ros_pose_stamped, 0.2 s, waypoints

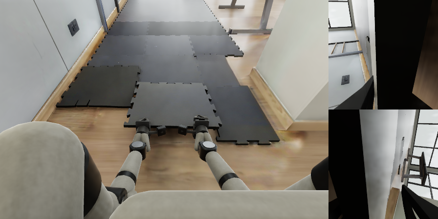R 616 -116 104, 94 -2 -33, 33 1 94, 56. L 619 161 100, 95 -2 -32, -32 1 -95, 21. Base. Camera 64 60 753, 70 0 -71, 0 -100 0
right_pose: {position: {x: 0.6160, y: -0.1156, z: 0.1045}, orientation: {x: 0.581, y: 0.574, z: 0.400, w: 0.416}}
right_gripper: {position: 0.0560}
left_pose: {position: {x: 0.6186, y: 0.1612, z: 0.0997}, orientation: {x: -0.567, y: 0.582, z: -0.414, w: 0.409}}
left_gripper: {position: 0.0214}
base: {forward: 0.0000, left: 0.0000, turn_left: 0.000}

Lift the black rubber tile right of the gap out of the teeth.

right_pose: {position: {x: 0.6222, y: -0.1149, z: 0.1083}, orientation: {x: 0.580, y: 0.572, z: 0.402, w: 0.417}}
right_gripper: {position: 0.0563}
left_pose: {position: {x: 0.6216, y: 0.1630, z: 0.1036}, orientation: {x: -0.565, y: 0.582, z: -0.417, w: 0.411}}
left_gripper: {position: 0.0000}
base: {forward: 0.0001, left: 0.0000, turn_left: 0.000}
